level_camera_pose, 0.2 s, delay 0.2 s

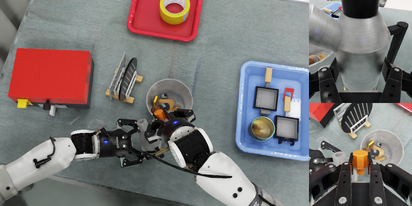R 16 831 230, -31 77 55, 88 1 47, 25. L -10 944 185, 93 34 13, 14 -1 -99, 65. Camera 1052, 0 95 31, 100 0 0
R504708308469577555588501547025 L497736296593534513514499401065

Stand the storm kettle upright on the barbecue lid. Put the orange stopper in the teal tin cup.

R535713309480586547593502536000 L480723308589535528530500405024
